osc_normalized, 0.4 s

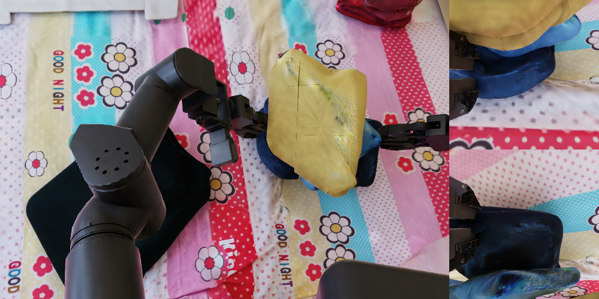R 476 -367 65, 19 61 -77, 23 74 64, 12. L 513 -74 36, 3 -70 -71, -3 71 -70, 11. Camera 140 197 899, 34 -18 -92, -7 -98 17

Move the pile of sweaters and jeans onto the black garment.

[0.000, -0.007, 0.012, 0.000, 0.000, 0.000, 1.00, 0.011, 0.027, 0.097, 0.000, 0.000, 0.000, 1.00]
